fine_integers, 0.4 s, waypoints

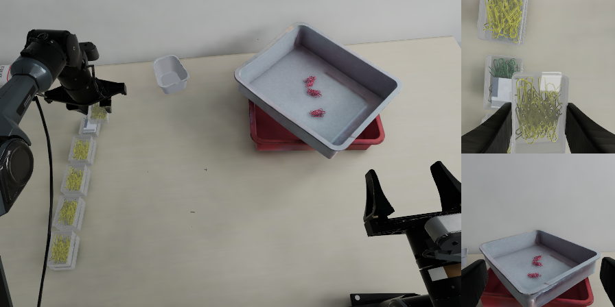R 189 -295 259, 100 3 3, 3 -100 0, 100. L 505 242 88, 18 0 -98, 3 -100 1, 42. Camera -3 -4 721, 49 -6 -87, -11 -99 1
18869,-29504,25895,-21696,-244,-22402,9980,50475,24211,8792,31248,421,2835,4211

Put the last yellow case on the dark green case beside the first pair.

18869,-29506,25898,-21694,-253,-22422,9980,51132,27965,6769,31296,-1224,2390,0
